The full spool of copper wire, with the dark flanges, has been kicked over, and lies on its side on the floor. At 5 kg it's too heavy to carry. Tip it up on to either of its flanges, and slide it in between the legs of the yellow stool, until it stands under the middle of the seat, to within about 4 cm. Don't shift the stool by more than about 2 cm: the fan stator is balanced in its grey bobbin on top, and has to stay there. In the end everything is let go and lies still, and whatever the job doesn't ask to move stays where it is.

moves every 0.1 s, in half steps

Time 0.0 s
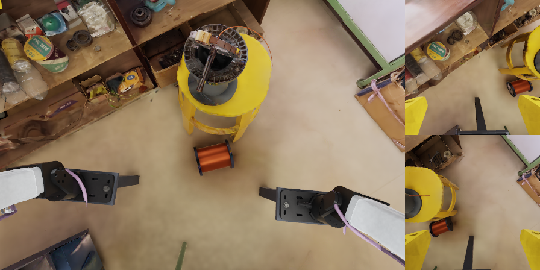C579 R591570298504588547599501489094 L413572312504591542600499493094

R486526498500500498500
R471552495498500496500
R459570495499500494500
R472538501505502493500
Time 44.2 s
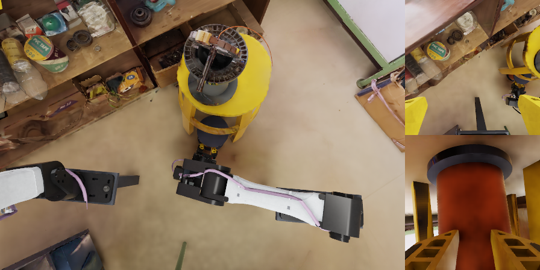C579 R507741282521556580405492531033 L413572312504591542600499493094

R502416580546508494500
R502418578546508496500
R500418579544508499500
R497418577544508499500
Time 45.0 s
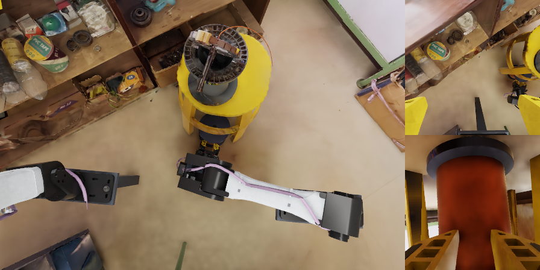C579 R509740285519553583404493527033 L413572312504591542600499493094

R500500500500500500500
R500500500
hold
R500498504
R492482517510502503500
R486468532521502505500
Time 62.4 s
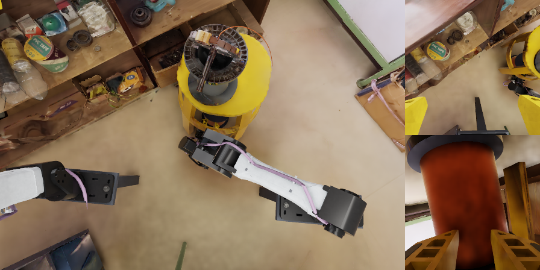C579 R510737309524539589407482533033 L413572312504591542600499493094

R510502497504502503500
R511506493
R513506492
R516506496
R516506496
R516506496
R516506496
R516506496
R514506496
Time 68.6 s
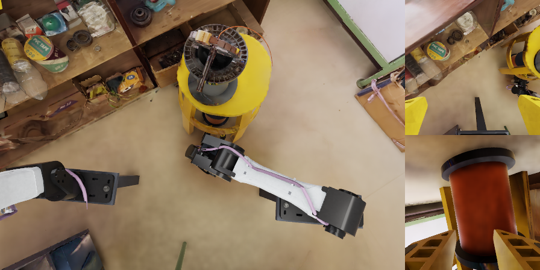C579 R515740300520542589405486527043 L413572312504591542600499493094

R467484448492492497508
R463480448492494501527
R473482441488496499527
R480484436487496496514
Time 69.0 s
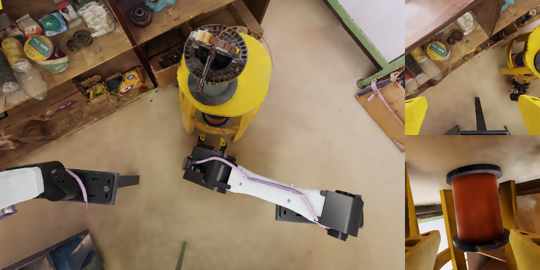C579 R511739290515546588403490522073 L413572312504591542600499493094

R482482434487496496522
R485480443489500495521
R490476453491502495511
R489478461492504497500
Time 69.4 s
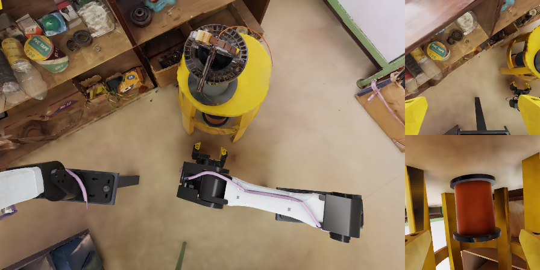C579 R509737280513550585402493519093 L413572312504591542600499493094

R493480475494504497500
R495470472492502497500
R494458466489498495500
R489462473492498497500
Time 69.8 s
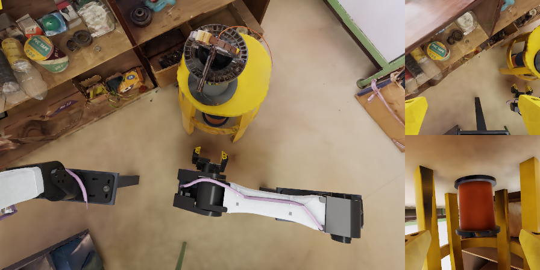C579 R509735276514553584402495519093 L413572312504591542600499493094

R484474484
R486488498
R494490501
R492490501
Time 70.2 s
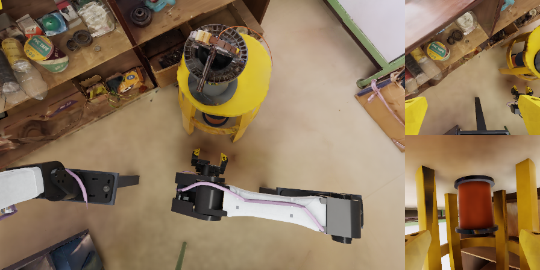C579 R508733274513555583402496518093 L413572312504591542600499493094

R492488503
R490488503
R490490503
R494494503
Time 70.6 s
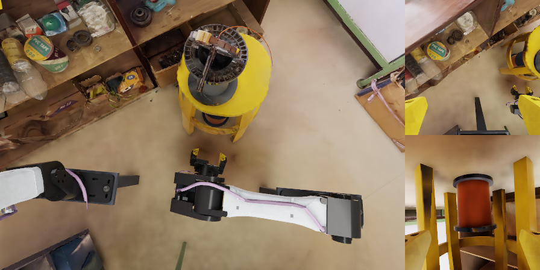C579 R507732274513555583402496519093 L413572312504591542600499493094

hold
R506502501
R504502500
hold
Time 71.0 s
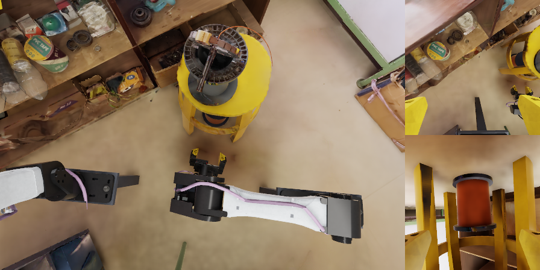C579 R507731274513555582402496519093 L413572312504591542600499493094

hold
hold
hold
hold
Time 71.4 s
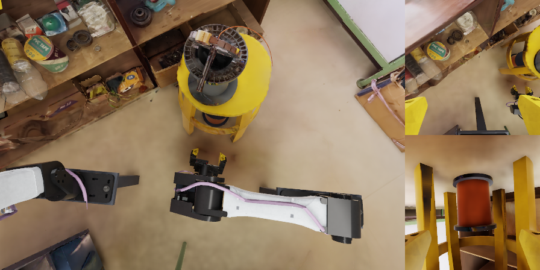C579 R507731274514555582402496519093 L413572312504591542600499493094

hold
hold
hold
hold
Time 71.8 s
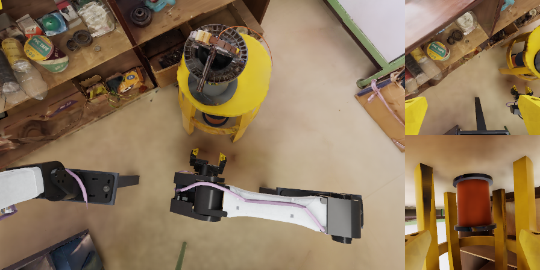C579 R507731274514555582402496519093 L413572312504591542600499493094

hold
hold
hold
hold
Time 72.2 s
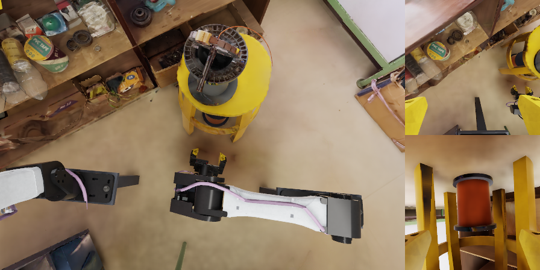C579 R507731274514555582402496519093 L413572312504591542600499493094

done
